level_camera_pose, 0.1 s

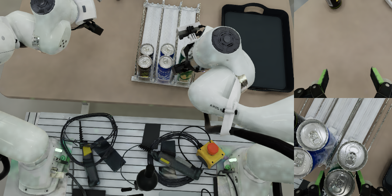R 156 868 451, -11 95 28, 93 0 36, 64. L -208 886 651, 18 88 43, 82 11 -57, 83. Camera 980, 1 93 36, 100 -1 0
R539717363489595528593500536064 L448722413518588543582511443083

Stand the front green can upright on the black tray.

R539717363489595528593500536060
